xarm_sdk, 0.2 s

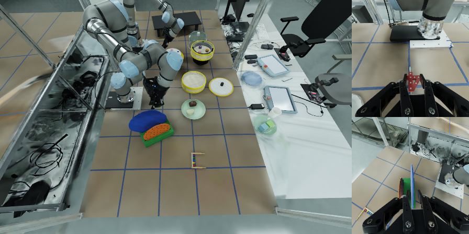R 285 -666 326, -46 -21 -86, -44 90 2, 30. L 292 250 72, -61 3 -79, 2 100 2, 42. Camera 424 -1125 998, 0 49 -87, 100 -1 -1
right.set_servo_cartesian([285.3, -665.6, 325.6, 178.9, -30.1, -153.4])
right.set_gripper_position(289)
left.set_servo_cartesian([292.5, 250.2, 71.8, 178.8, -37.4, 179.4])
left.set_gripper_position(409)

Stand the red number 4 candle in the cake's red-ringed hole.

right.set_servo_cartesian([285.5, -665.7, 325.5, 178.9, -30.1, -153.4])
right.set_gripper_position(285)
left.set_servo_cartesian([290.7, 250.0, 107.8, 177.4, -21.8, 180.1])
left.set_gripper_position(19)
